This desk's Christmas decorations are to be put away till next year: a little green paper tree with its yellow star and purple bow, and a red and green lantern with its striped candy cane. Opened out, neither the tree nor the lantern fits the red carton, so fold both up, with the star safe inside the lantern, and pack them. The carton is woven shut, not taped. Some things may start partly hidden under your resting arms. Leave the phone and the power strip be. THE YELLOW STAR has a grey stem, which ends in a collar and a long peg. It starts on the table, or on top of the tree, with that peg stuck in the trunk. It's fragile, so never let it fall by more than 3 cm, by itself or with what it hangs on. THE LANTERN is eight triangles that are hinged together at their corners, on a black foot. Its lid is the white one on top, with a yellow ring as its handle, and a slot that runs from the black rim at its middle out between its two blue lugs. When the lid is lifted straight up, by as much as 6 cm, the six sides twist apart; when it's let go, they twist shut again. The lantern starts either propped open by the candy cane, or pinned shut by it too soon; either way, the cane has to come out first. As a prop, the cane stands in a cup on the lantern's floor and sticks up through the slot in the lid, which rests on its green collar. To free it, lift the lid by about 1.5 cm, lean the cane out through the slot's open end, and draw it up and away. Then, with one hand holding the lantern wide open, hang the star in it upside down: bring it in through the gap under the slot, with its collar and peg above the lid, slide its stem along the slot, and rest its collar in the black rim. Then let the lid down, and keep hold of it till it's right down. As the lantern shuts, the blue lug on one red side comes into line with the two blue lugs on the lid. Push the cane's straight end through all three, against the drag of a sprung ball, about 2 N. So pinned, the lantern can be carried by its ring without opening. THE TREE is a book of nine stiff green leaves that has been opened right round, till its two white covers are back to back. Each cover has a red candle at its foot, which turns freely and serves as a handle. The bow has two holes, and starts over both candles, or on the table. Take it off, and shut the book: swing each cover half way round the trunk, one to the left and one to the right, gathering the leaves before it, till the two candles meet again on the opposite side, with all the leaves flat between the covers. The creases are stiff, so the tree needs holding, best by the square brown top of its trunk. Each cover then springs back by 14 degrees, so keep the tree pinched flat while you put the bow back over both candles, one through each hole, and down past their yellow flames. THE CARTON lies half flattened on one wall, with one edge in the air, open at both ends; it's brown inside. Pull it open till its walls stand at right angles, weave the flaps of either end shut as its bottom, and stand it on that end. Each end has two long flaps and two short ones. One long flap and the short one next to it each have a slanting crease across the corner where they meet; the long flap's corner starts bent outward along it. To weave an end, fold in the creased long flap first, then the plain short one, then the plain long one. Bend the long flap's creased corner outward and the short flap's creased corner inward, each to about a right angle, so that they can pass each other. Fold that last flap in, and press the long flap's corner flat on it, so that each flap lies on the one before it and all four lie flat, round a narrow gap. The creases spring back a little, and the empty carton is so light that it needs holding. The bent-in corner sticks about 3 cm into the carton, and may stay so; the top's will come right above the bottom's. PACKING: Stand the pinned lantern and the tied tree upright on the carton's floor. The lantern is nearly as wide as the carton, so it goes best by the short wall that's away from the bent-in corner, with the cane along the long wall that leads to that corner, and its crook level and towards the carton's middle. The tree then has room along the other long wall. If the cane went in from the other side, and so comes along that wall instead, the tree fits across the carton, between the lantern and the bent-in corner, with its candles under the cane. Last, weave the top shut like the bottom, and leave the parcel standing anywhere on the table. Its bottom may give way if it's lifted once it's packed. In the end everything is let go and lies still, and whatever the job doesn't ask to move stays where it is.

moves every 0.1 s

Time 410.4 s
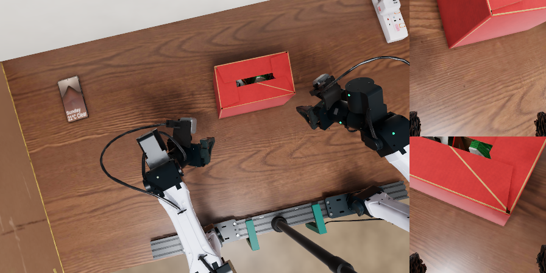C582 R573701304454577544577510563074 L499712276551570550584448486074

hold
hold
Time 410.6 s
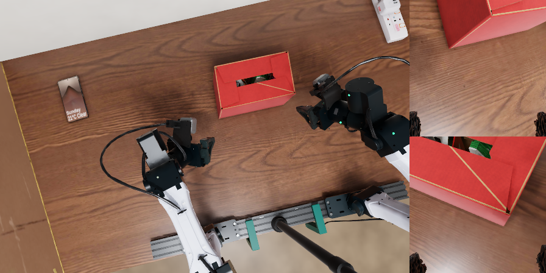C582 R573701304454577544577510563074 L499712276551570550584448486074

done
